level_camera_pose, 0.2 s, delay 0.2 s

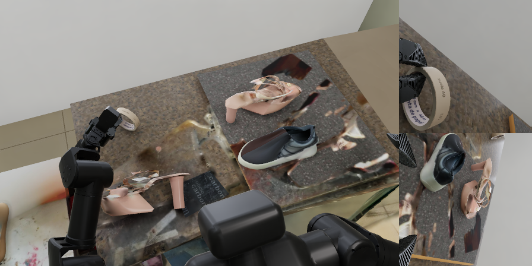R 546 774 536, -59 58 56, 70 1 72, 95. L -302 943 700, 14 47 87, 78 50 -39, 9. Camera 1017, 0 84 55, 100 0 0
R637694384441558556570501572095 L424736425514547587578550461009

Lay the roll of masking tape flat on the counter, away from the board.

L425728424514563576558557442000
